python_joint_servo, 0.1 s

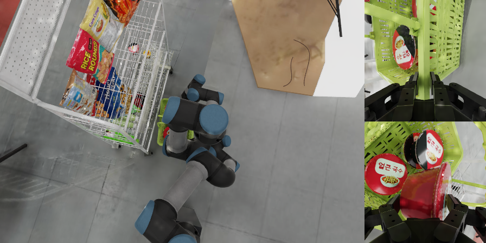R joints -271 103 -85 -71 -69 -245, 216 -468 -627, 36 56 -74, 41 62 67, 73. L joints -296 40 30 -130 -52 -46, 61 -282 -705, 72 8 -69, -67 -14 -73, 18. Camera 61 18 1297, 5 -20 -98, -97 -25 0
right.servo_j([-4.731, 1.796, -1.476, -1.241, -1.209, -4.276])
right.gripper.move(0.073)
left.servo_j([-5.162, 0.700, 0.521, -2.275, -0.905, -0.806])
left.gripper.move(0.018)

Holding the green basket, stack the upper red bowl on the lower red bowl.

right.servo_j([-4.749, 1.812, -1.450, -1.284, -1.198, -4.269])
right.gripper.move(0.058)
left.gripper.move(0.000)
